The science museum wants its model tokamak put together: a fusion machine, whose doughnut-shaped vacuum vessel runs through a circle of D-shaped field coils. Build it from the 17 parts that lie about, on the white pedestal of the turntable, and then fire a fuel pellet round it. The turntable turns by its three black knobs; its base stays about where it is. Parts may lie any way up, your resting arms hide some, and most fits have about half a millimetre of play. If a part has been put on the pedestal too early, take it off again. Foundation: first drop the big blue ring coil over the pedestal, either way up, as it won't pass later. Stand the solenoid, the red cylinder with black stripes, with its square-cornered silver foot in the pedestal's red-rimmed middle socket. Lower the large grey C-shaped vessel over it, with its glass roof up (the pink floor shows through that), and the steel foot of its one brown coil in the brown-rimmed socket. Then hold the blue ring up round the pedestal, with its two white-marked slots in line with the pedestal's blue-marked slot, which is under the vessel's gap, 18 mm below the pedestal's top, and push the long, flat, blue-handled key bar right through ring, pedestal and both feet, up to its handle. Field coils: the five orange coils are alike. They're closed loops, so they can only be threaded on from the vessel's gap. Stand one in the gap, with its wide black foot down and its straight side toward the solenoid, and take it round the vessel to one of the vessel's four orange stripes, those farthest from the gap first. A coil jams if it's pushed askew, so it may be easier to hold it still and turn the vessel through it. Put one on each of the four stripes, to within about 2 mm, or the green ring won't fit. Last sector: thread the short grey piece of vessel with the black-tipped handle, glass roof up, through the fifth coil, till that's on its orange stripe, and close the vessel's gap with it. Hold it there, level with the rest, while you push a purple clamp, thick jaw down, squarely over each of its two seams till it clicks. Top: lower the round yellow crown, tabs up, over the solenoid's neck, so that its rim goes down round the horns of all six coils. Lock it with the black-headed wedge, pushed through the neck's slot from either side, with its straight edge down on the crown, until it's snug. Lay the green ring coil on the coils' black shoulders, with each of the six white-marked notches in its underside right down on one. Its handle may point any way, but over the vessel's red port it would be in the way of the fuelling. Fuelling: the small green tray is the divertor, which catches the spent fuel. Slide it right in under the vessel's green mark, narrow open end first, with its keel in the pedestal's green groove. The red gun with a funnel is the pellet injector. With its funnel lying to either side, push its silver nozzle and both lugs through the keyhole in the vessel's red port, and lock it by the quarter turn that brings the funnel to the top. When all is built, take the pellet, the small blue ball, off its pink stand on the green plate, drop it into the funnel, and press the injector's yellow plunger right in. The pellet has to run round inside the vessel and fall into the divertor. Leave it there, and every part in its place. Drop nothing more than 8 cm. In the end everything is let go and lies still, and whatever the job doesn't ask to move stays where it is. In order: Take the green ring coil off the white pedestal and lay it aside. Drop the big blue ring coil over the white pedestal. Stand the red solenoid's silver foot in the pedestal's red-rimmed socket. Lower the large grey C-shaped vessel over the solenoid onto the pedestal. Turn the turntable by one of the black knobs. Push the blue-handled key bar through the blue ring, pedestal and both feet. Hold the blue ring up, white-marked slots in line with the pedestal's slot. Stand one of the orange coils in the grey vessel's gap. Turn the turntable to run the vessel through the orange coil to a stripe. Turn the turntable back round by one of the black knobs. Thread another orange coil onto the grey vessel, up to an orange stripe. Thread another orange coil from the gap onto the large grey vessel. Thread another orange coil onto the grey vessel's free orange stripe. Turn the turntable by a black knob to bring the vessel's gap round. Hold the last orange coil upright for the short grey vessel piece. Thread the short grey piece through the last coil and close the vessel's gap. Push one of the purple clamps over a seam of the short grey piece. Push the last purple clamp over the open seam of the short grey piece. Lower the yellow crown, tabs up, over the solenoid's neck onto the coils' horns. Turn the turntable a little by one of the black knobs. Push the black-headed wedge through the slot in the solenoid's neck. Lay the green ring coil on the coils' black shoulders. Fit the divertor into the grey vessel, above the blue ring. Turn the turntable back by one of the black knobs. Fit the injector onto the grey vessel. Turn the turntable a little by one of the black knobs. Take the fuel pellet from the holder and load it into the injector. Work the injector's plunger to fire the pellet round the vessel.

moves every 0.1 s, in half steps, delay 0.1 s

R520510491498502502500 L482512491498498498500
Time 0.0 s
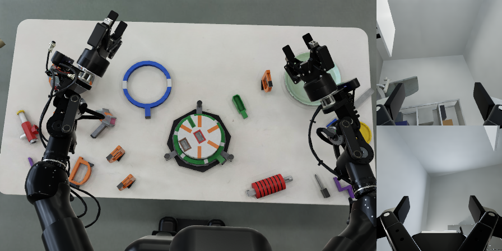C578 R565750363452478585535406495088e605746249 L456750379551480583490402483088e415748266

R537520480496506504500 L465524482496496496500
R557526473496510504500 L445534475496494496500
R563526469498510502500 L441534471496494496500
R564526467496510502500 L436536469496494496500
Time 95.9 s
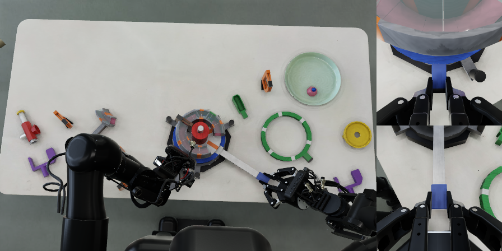C578 R555825279445575537444500417024e615719245 L492825288520594529583499444018e448711281

R486500509
R486498509
R485498511
R486498509
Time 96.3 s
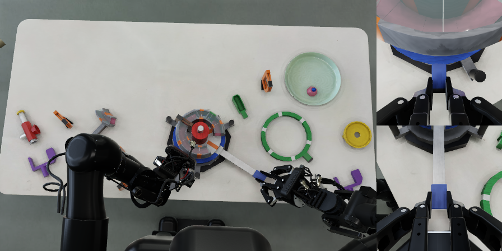C578 R552825281445575537444500417024e614720247 L492825288520594529583499444018e448711281

R486498509
R485500511
R486498509
R488498509
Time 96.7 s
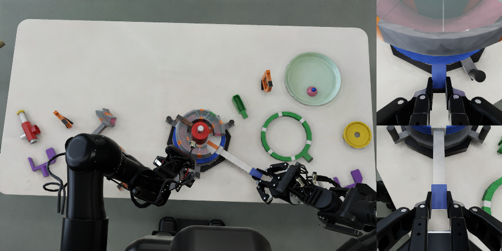C578 R550825282445575537444500417024e613721249 L492825288520594529583499444018e448711281

R485498511
R486500509
R486500509
R487500511
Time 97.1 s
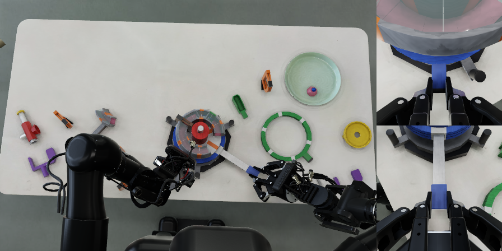C578 R547825284445575537444500417024e612721250 L492825288520594529583499444018e448711281

R488498509
R488498509
R485500511
R486500509
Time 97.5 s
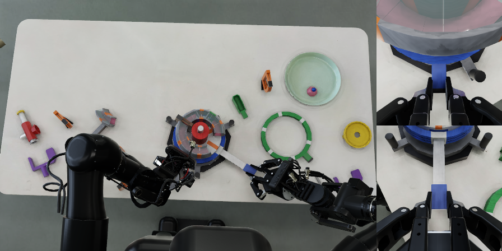C578 R545825285445575537444500417024e611722252 L492825288520594529583499444018e448711281

R488500509
R487500511
R488498509
R488498509
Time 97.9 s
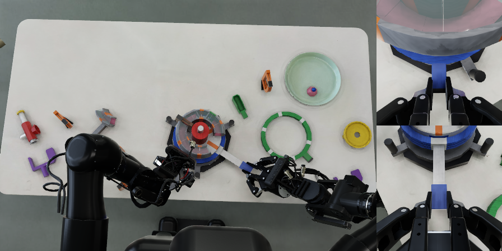C578 R542825287445575537444500417024e609723253 L492825288520594529583499444018e448711281

R485498511
R488500509
R488500509
R485500511
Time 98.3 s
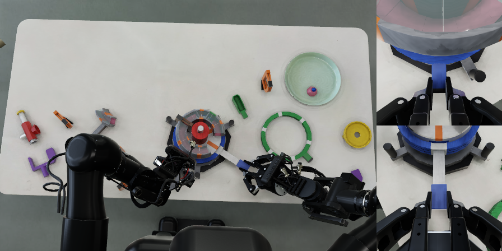C578 R540825288445575537444500417024e608723255 L492825288520594529583499444018e448711281

R488498509
R488498509
R485500511
R488500509
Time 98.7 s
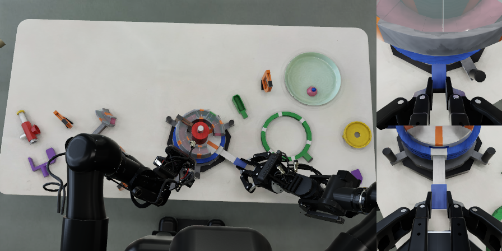C578 R538825290445575537444500417024e607724256 L492825288520594529583499444018e448711281

R488500509
R487500511
R488498509
R488498509
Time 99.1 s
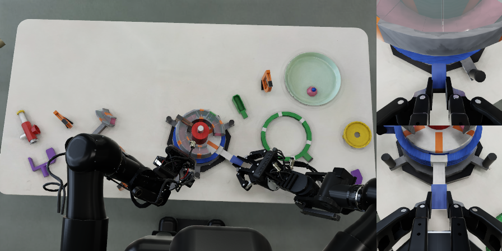C578 R535825292445575537444500417024e605724258 L492825288520594529583499444018e448711281

R485500511
R489500511
R488500509
R487500511
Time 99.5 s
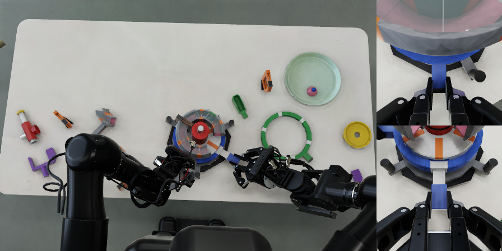C578 R533825293445575537444500417024e604725259 L492825288520594529583499444018e448711281

R488500509
R490500508
R488500509
R488500509
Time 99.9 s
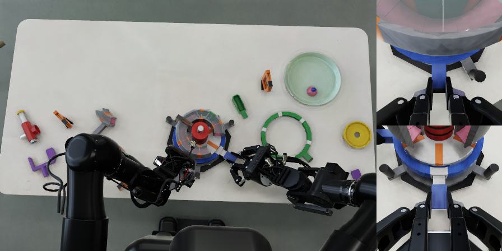C578 R531825295445575537444500417024e602725260 L492825288520594529583499444018e448711281

R500500500
R500500500
hold
hold
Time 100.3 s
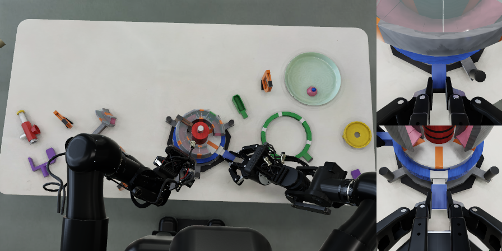C578 R530825295445575537444500417024e602726261 L492825288520594529583499444018e448711281

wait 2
R504500498
R510500494
R508500496
R506502498498498500490
R504502500
R504502500
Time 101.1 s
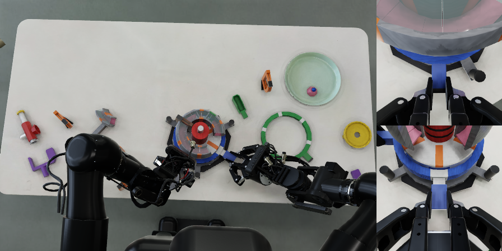C578 R530825295444575536445499416024e602725260 L492825288520594529583499444019e448711281

R504500498
R504500498
R504502500
hold
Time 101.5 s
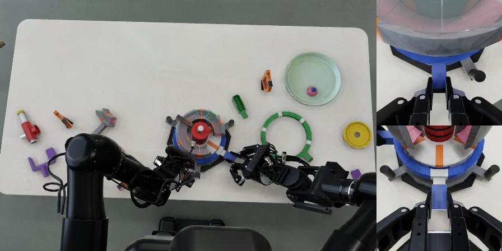C578 R530825295444575536445499416024e602725260 L492825288520594529583499444018e448711281

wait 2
R502500500
R498500502
R492500506
R490500506
R488500509
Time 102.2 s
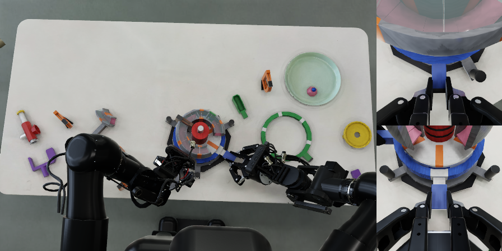C578 R530825295444575536445499416024e602725261 L492825288520594529583499444018e448711281

R484500509
R486500509
R500500500
R500500500
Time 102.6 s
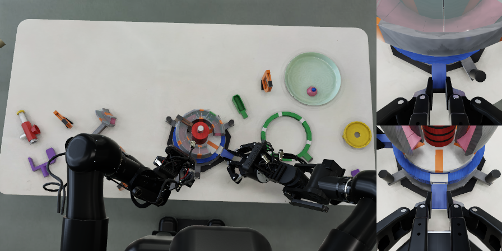C578 R528825296444575536445499416024e601726262 L492825288520594529583499444018e448711281

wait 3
R502500498
R508500496
R506498496
R504498498500500498490
hold
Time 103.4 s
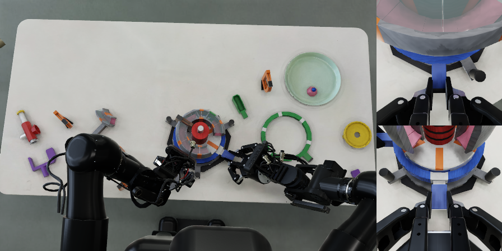C578 R529825296444575536445499416024e601726261 L492825288520594529583499444018e448711281

hold
hold
hold
R502500500498500498490
hold
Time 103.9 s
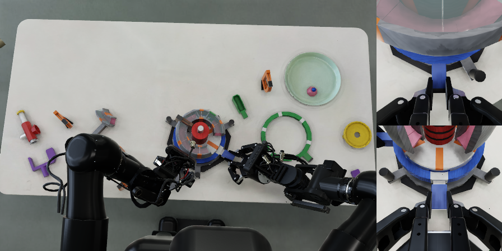C578 R529825296445576535445499416024e601725261 L492825288520594529583499444018e448711281

R496500504
R492500506
R488500509
R486498509
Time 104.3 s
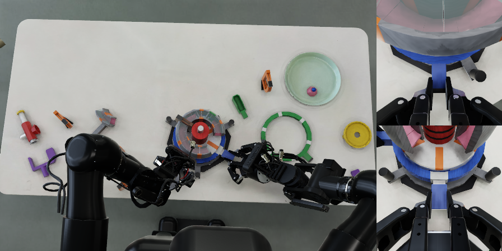C578 R529825296445576535445499416024e600725262 L492825288520594529583499444018e448711281

R490498506
R494498504
R496498504
R496498502
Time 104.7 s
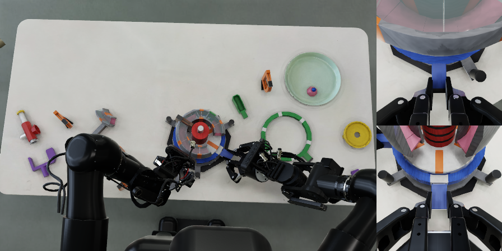C578 R528825297446576535445499416024e600725262 L492825288520594529583499444018e448711281

R496498502
R496498504
R496498502
R496498502
R496498504
R494498504
R494498504
R494498504
R500500500
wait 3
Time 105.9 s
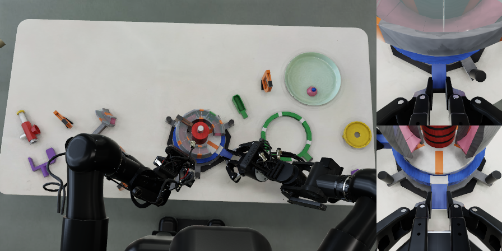C578 R528825297446576535445499416024e600725262 L492825288520594529583499444018e448711281

hold
R500498500 L502500500
R502498498
R502498498500500500514 L502500500500500500514
R500498500500500500509 L502500500500500500509
R500498500500500500507 L502500502500500500506
hold
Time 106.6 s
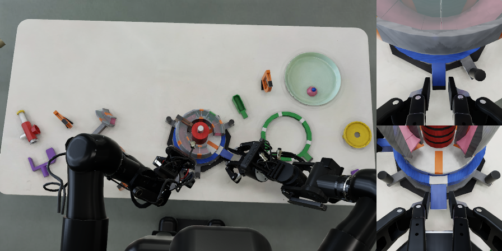C578 R528825297446576535445499416032e600725262 L492825288520594528583499444027e449711281

hold
hold
R510486494 L498484496
R519472487 L494468490
R523468485 L492458490
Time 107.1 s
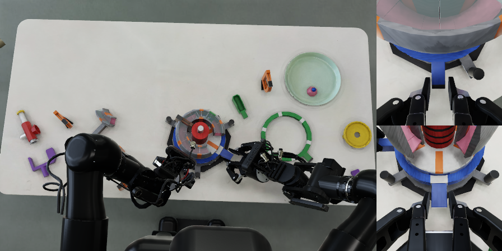C578 R530822296446576535445499416032e602723261 L492823287520594528583499444027e448709281

R523468485 L492456492e503450488
R520470503502506502500 L496474496e513462489
R519470523504512504500 L498490502
R518474547508520506500
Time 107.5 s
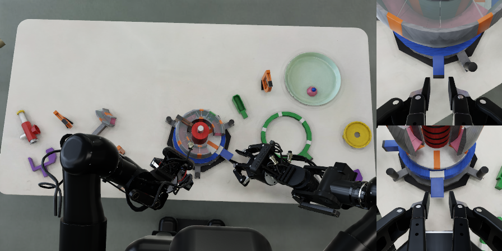C578 R534816296446575538442499419032e606719258 L491817286520594529583499444027e448703279

R521478565510526508500
R514488547508518508500
R518492547508518506495
R525492559508526508495 Le512492497
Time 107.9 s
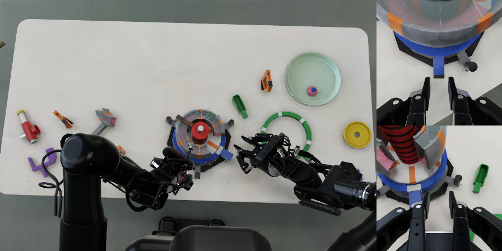C578 R537813306449570549431501427032e607719256 L491817286520594529583499444027e449702279

R520492547508520506500 Le514492497
R520496541508518506500
R527496553508524508500
R522498541506520504500
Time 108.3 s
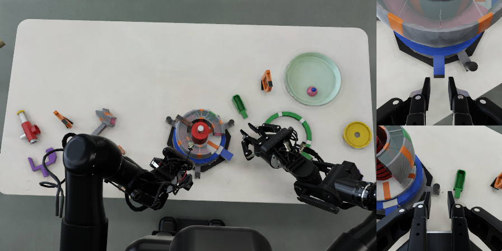C578 R543811318456564563419502442028e607722256 L491817286520594529583499444027e450702279

R524500539506520504500
R532498550508524508500
R528500539506518506500
R530502535506520504500
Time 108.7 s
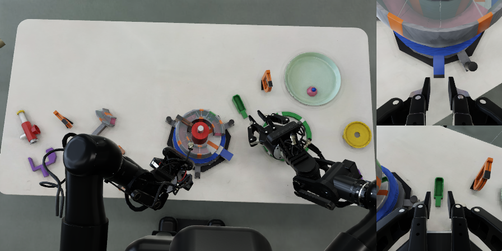C578 R549810326463560572412502453028e607725256 L491817286520594529583499444027e450702279

R540502546508526506500
R528504533506518504500
R529508529504518504500
R534508534506522506500
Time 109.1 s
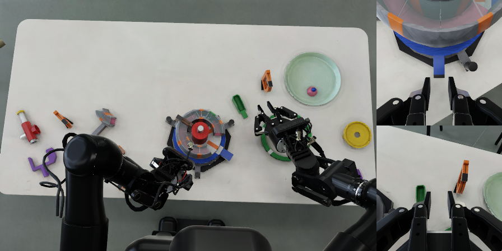C578 R557811335474555580405501469028e606728257 L491817286520594529583499444027e450702279

R536506532506522504500
R519512525504514504500
R509514524502508502500
R505516520
